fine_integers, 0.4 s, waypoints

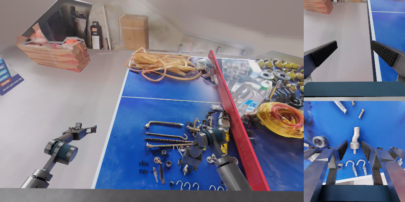R 337 -202 19, 0 0 -100, -31 -95 0, 41. L 570 401 101, 72 2 -69, 2 -100 0, 93. Base. Camera 54 3 898, 69 -1 -73, 1 -100 2
33684,-20212,1937,30998,-4953,-66,4058,56982,40107,10055,-28783,-245,-12336,9287,0,0,0

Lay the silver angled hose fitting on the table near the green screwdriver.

33482,-20013,1737,31017,-4787,-104,2362,56981,40152,10051,-28764,-251,-12379,9286,0,0,-4
